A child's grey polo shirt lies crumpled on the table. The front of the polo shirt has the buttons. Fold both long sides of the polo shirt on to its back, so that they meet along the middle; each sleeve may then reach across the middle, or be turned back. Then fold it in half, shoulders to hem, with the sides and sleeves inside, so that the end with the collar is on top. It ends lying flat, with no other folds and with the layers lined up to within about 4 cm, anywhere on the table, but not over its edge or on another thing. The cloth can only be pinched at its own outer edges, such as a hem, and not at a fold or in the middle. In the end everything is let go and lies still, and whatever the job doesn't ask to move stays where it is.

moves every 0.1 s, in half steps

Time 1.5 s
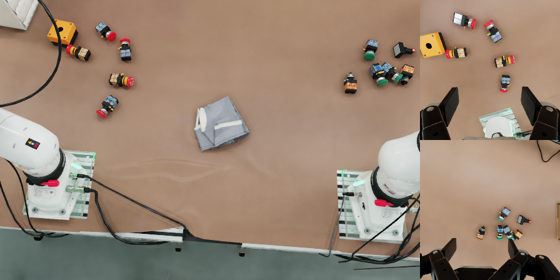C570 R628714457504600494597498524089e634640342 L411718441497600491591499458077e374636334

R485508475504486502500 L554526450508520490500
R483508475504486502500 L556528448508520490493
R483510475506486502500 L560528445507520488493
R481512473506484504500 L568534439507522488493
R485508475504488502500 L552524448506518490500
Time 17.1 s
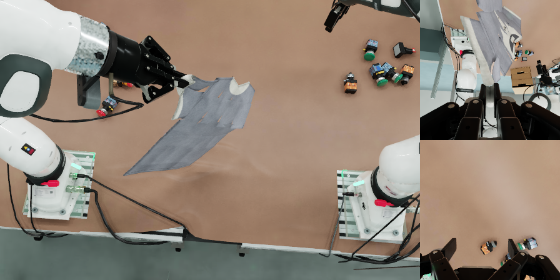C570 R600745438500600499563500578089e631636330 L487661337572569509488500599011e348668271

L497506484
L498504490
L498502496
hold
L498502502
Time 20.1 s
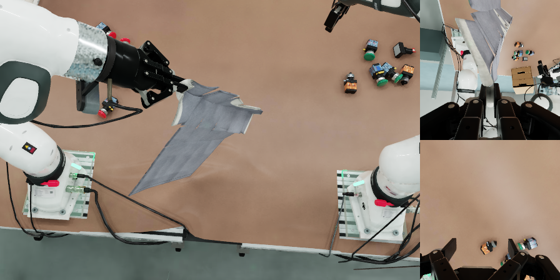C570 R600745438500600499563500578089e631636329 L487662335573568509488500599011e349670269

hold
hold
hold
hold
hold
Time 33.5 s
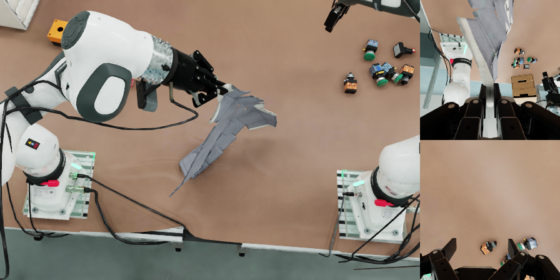C570 R600745438500600500563500578089e631636329 L509690349571570507489501599011e366659275

L539554560496506494490
L533554565494508492490
L526548559494508492490
L521552563494508492490
L515558567494506492490
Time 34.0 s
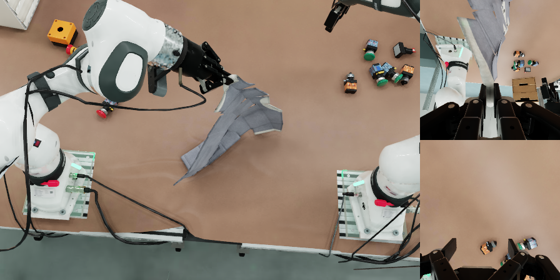C570 R600745438500600500563500578089e631636329 L512699361571570502493505600011e373651284

L513552562496506492490
L509558566496506494490
L507560570496506494490
L507554564496504494490
L507556566494504494490
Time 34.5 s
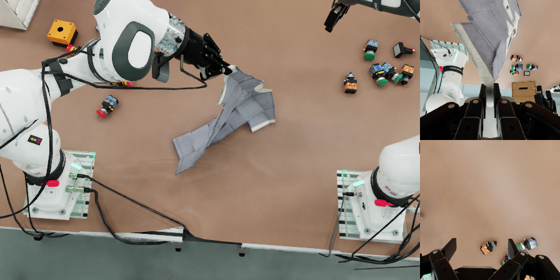C570 R600745438500600500563500578089e631636329 L512709374571570498496507600011e379644295

L509556568494506492490
L511550562494506492490
L511552568494506492490
L511556570494504492490
L513554566494504492490
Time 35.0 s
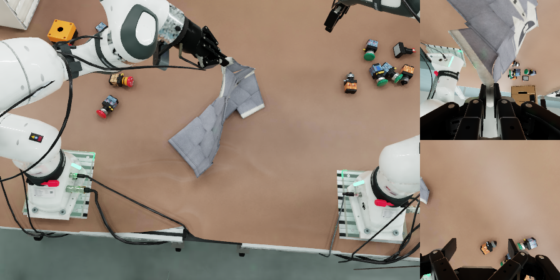C570 R600745438500600500563500578089e631636329 L511719386571570493499511599011e384639309

L511558566492504492490
L511562568492504492490
L509566572492502492490
L512550552494502492490
L512554552494502494490
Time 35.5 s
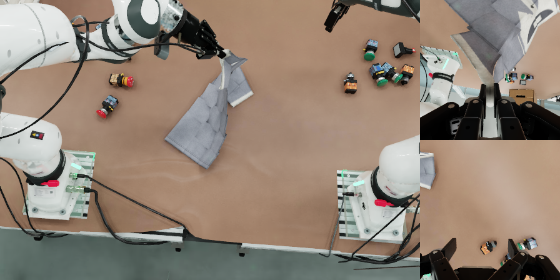C570 R600745438500600500563500578089e631636329 L510729399573568488501516599011e388637327

L510556554494502494490
L507564562494502496490
L506554548
L504562552496504498490
L504566554496504498490
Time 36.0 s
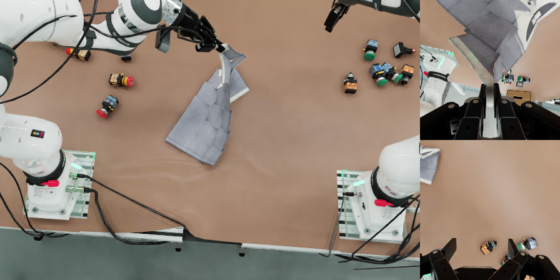C570 R600745438500600500563500578089e631636329 L509737409574565485501521598011e390638342

L503574562496506498490
L504562546
L506566550496504500490
L506568552496504500490
L504574558494506500490
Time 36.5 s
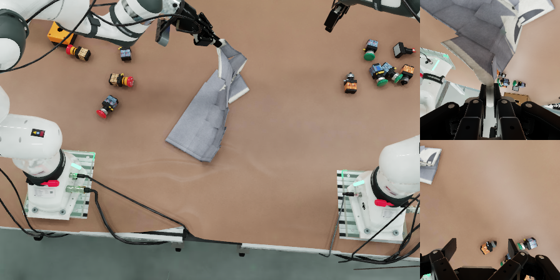C570 R600745438500600500563500578089e631636329 L508746419575564482502525597011e391642356

L506560544496506500490
L508564546496506498490
L508566548496506498490
L506572552494506498490
L507558536496506498490
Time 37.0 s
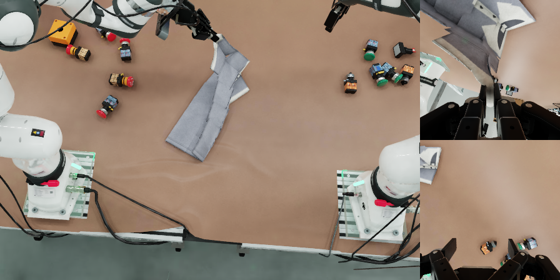C570 R600745438500600500563500578089e631636329 L506757432575563479502529596011e391649372

L510562538494508498490
L510564538494510496490
L510570546492510496490
L511558532494508498490
L513564535494504498490
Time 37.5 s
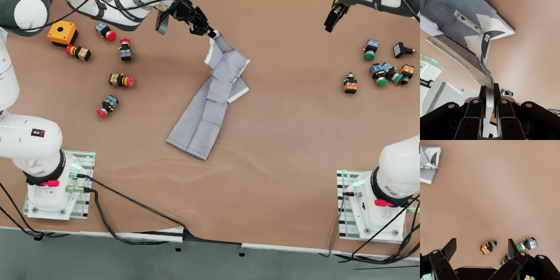C570 R600745438500600500563500578089e631636329 L504767443575561475504533594011e392658384

L515566535494502498490
L515564533494502500490
L516572537494500500490
L516578541494498502490
L519572535494498502490e532560537
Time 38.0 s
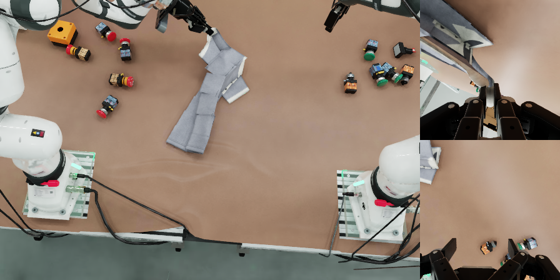C570 R600745438500600500563500578089e631636329 L502778454576560476501536593011e393668392

L519572535494496502490
L521566531494496504490
L523558527494494502490
L523546515494496502490
L522538511494498502490
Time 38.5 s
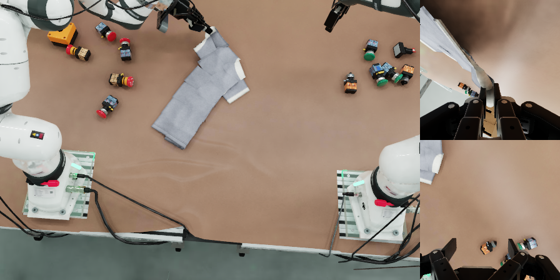C570 R600745438500600500563500578089e631636329 L501787462577560478496538592011e395676398

L520532507494498504490
L520528505496498504490
L520526501496498504490
L520524499496498504490
L520522495
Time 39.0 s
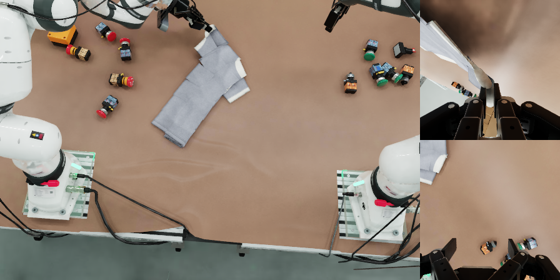C570 R600745438500600500563500578089e631636329 L501790467577560480493540591011e396680400

L520522495
L520524495496500504490
L520524495496500504490
L522520491
L521518485
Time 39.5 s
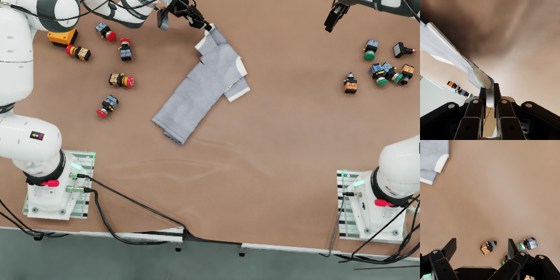C570 R600745438500600500563500578089e631636329 L501792469577561481491541591011e396682401

L521514481
L521512479
L521512479
L521512479
L517510483
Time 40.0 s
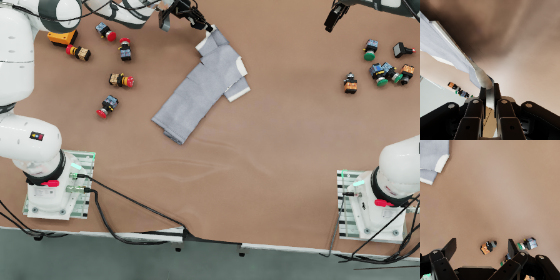C570 R600745438500600500563500578089e631636329 L502793468577561480491541591011e397683401

L512508490
L504506498
hold
L496500504
hold
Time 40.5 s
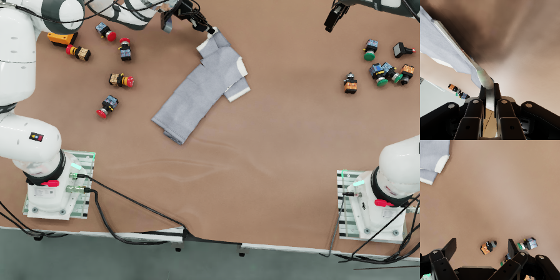C570 R600745438500600500563500578089e631636329 L503794467576562479492541591011e399683401

hold
hold
hold
L500498498500500500531
L500498498500500500531
L500498498500500500531
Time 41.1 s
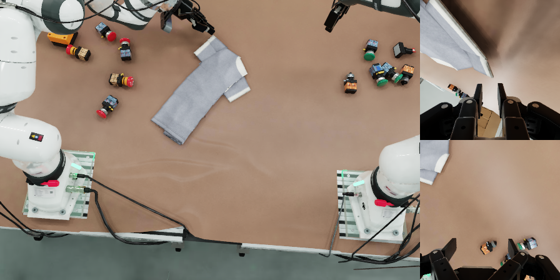C570 R600745438500600500563500578089e631636329 L503794467576562479491541591028e399683401

L500498498500500500520
L500498498500500500507
hold
R484512493500490500500 L496494500
R465524485500482500500 L494490500
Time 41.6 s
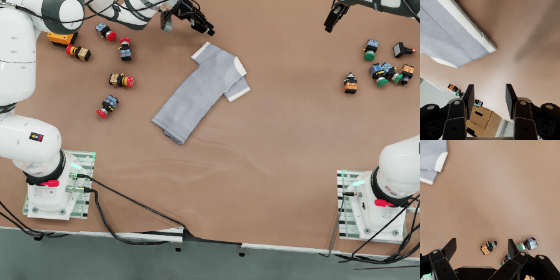C570 R599745437500600499562500578089e631636329 L503794467576562479491541591042e398683401

R445540476500470502500 L490486500
R431552471500464502500 L486482503
R429554471500462502500 L484480501
R427558471500462502500 L482476499
R425560475500460502500 L482474497
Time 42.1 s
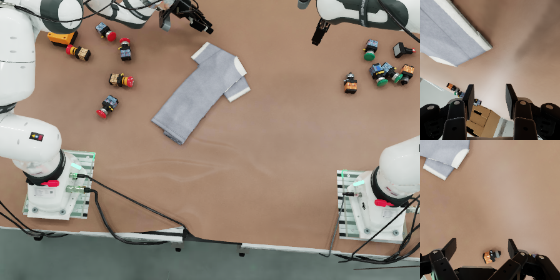C570 R587752431500600500545499589089e629637329 L502793469576562480491541591042e398683401

R427562479500460502500 L482474493
R425564481498460500500 L480474491
R423566481498460500500 L479478487
R425566483498460500500 L477480483
R423568483498458500500 L477482479
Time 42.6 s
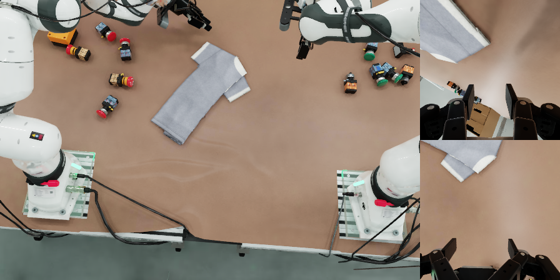C570 R574761424500600501523499597089e626637332 L500791470577561480491541591042e397682401

R423568481498458500500 L477484475
R427564483498460500500 L479486475
R441554488498468500500 L481486473506518500500
R454544494498476500500 L483488475514532499500
R464536499500480500495 L485488477520544499500
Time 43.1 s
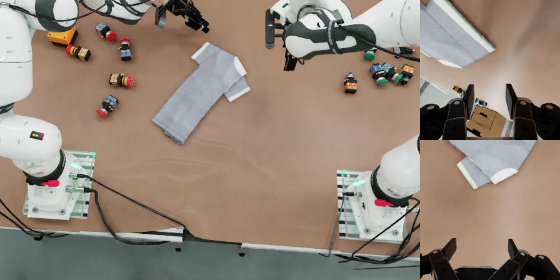C570 R563770419500600500505500600089e623639337 L498790467574563475498538592042e396681400

R468532503500482500495 L487488487524548497500
R466532501500482500493 L490492492526550497500
R464532499498482500500 L492498496526550495500
R464534499498482500495 L496506498526550495500
R462534500498482500500 L502512498526552495500
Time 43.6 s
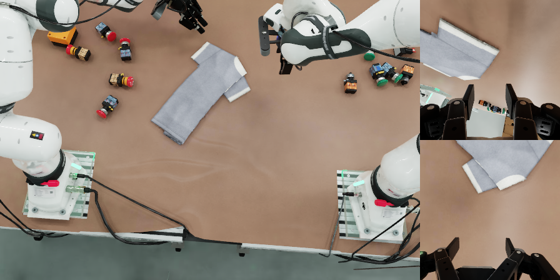C570 R559773417500600501496499600080e622640339 L495788465565567464527524593042e396682401

R462534502498482500495 L504514498526552495500
R460534502498482500500 L508514498526552495500
R460534504498482502495 L508514498526552495500
R458534504498482502500 L508512498526552495500
R458532506498482500495 L506512498526552495500
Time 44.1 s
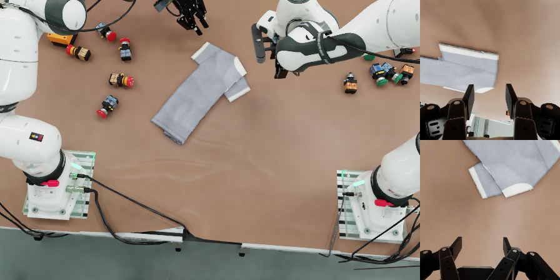C570 R555776415500600501488499599074e620641341 L495789463553573456555510583042e399687402

R458532504498482500500 L506512498526554495500
R456532504498482500500 L506512498526554497500
R456534504498482502500 L506512498526554497500
R456534504498482502496 L506512498526554495500
R456536504498482500500 L506510496526554495500
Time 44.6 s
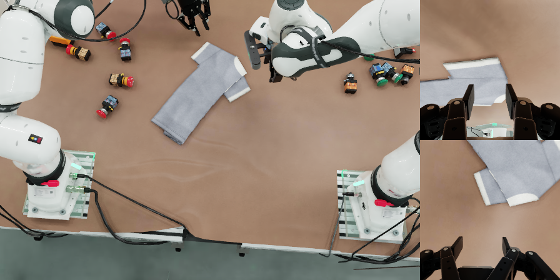C570 R551779413500600501480499598071e619642344 L494790462540579453577499564042e403690402

R456536504498482500493 L506510494526554495500
R456534502498482500500 L506510494524554497500
R456534502498482502495 L504510492524554497500
R456534502496482502500 L504510492524554497500
R456536502496482500495 L504510492524556497500
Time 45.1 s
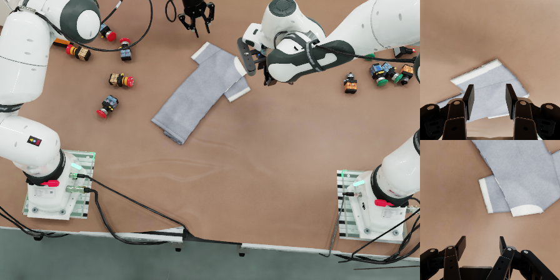C570 R546782411500600501472499596062e616644346 L494792461527586456593490536042e407692401

R456536504498482500500 L504510492524556497500
R456536504498482500495 L502508490524556497500
R456536502498482502500 L502506490524556497500
R456536500498482502500 L500504490526554497500
R456536500498484500500 L500500492526554497500
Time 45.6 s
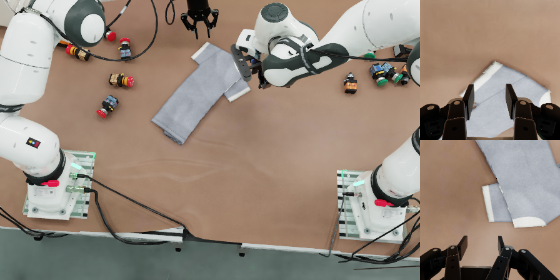C570 R541786409500600501463499593057e614646349 L494795460513592463599486500042e410691399

R456536500498484500496 L498498490528554497500
R456536500496484500495 L495496486528556497500
R456538500496482500493 L491496482526556499500
R456538502498482502500 L489496478526556499500
R456538502498482502495 L489496478526556499500
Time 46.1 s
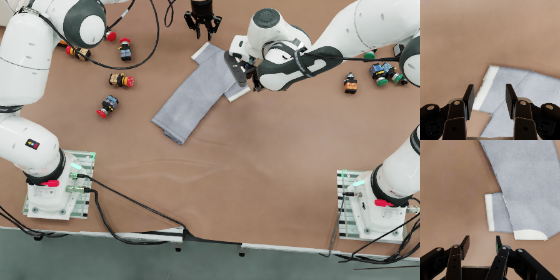C570 R537789407500600501456499590050e611648352 L495796460505597476593487467042e412687396

R456538500498482500500 L489496478526556499500
R458538498498484500495 L487496479526554499500
R458536500498484500500 L487494479524550499500e503440464
R464532501498486500500 L487492479518540499500e501446466
R466530503498488500500 L483492483516536501500
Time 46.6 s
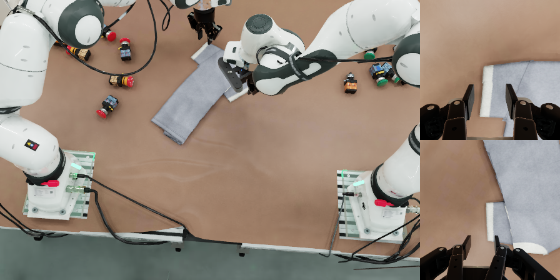C570 R533792405500600501450499587045e609650354 L496797458502599488581491442042e413681393

R468530505498488502500 L481492487516534501500
R470528505498490502500 L484492489514528501500
R472528505498490500500 L484492489512526502500
R474528505498490500500 L486492489512524502500
R476526505496492500500 L486492491510520502500
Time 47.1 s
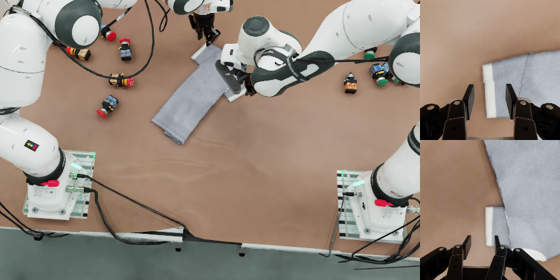C570 R530793404500600501446499584045e608651355 L495798458500600495571496430042e412678391

R478524505496492500500 L488492491508516502500
R480522507498494500500 L486490493506512502500
R480522507498494500500 L488490494506510502500
R482522505 L488490494506510502500
R482522505 L488490494506510500500
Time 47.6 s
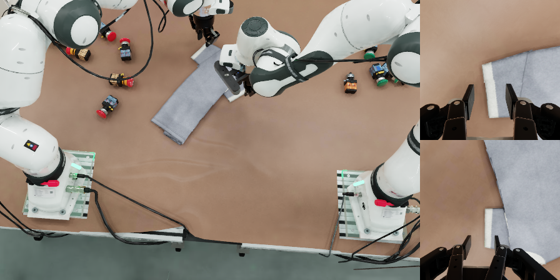C570 R529794404500600501445499584045e607652356 L495798457500600497568498427042e412676390

R484520505 L490492492504508500500
R486516505 L492492492502506500500
R492510504 L496496494
R498504502 L500498496500504500500
R502498502 L504502498
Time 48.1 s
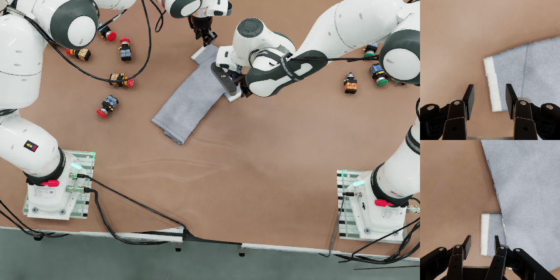C570 R527797405500600499444500583045e605655359 L493796456499600500565500424042e412673388

R504494500 L504504500
R506492500 L504504502
R506494500 L504504502
R506494500 L504504502
R506494500 L506504502
R506494500 L506504502
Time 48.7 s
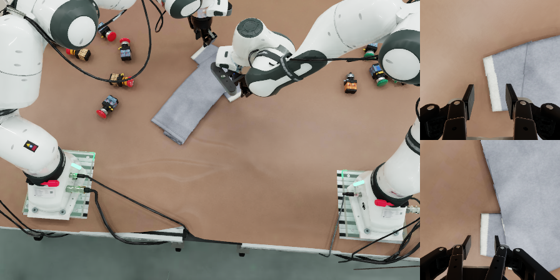C570 R527797405500600500444500583045e605655359 L493796456499600500564500423042e412673388

R506492498 L506504502
R506492498 L506504502
R506492498 L506504502
R506492498 L506504502
R506494498 L504504502
R506496496 L504504502
R508498496 L504502502
R508500494 L504502502
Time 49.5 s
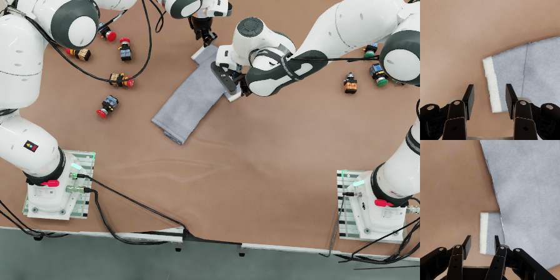C570 R527796405500600500444500583045e606655358 L493797456499600499564500423042e412674388

R506500496
R504500498
hold
hold
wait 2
R498510500 L494500494500492500500
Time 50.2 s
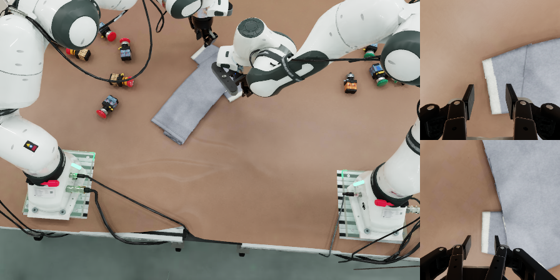C570 R528796405500600500444500583045e606654358 L494797457500600499565500424042e412674388

R498518500 L486504491500484500500
R498524500 L479514487500478500500
R496530500500502500500 L475524485502474500500
R492528500 L475522485502478502500
R488532502 L477522487502484502500
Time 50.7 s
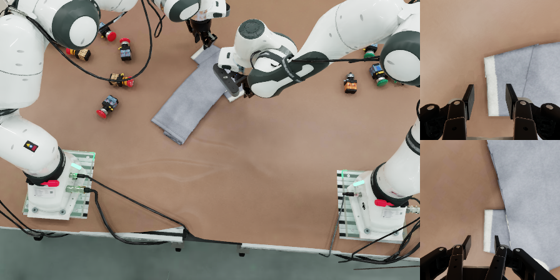C570 R529798405502600500444501583045e606654358 L492800455501600499572499430042e412674389

R486536503 L484518489502488502500
R484538503 L486518491502490502500
R482538503 L488516493502492502500
R480540503498504504500 L490518492502494502500
R480542503498504506500 L492518494
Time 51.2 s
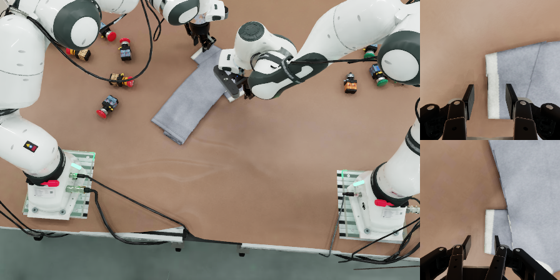C570 R530800404502600500444501583045e605655359 L491803455500600499573499432042e412675389

R480542505 L492518494
R480536505 L492514496
R480532505 L492508496
R480526505 L492504498
R480524505 L492500498
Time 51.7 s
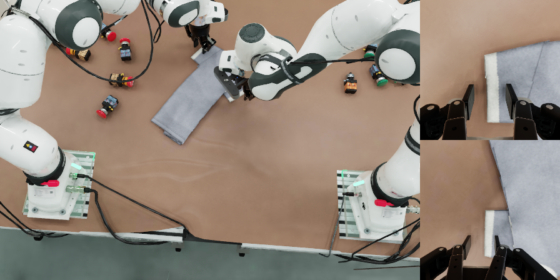C570 R530802404501600500444501583045e604656360 L491805454500600498573499432042e413676389

R480522505500502504460 L492500498502494502460
R480522505500502504460 L492500498502494502460
R482520505500502502460 L492500498502496502460
R484516505500500502473 L492500496502498500475
R488510504500500500488 L490500496502500502488
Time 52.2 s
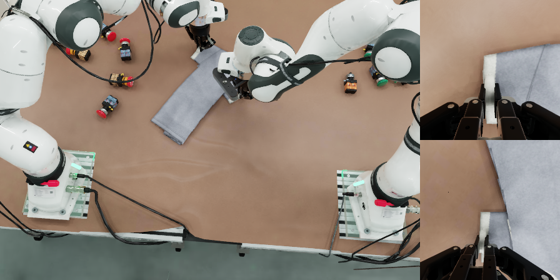C570 R529804404500600500445500583012e603658361 L491805455501600499575499434012e413676389

R492502506500500500488 L490498496502500502488
R492502504500500500488 L490498496500500502488
R494502504 L490498496
L490498496
L492500496
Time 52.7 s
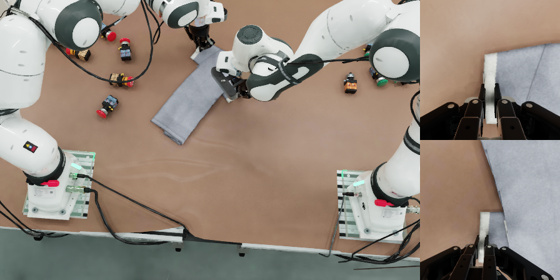C570 R527804405499600500445500583011e603659362 L491805454500600499575499434012e413675389

R504502498 L494498498
R504502498
R504500498
R504500498
R504500498
R504500496
R504500496
R504500496
R504494496 L500472500
R504486496 L500444500
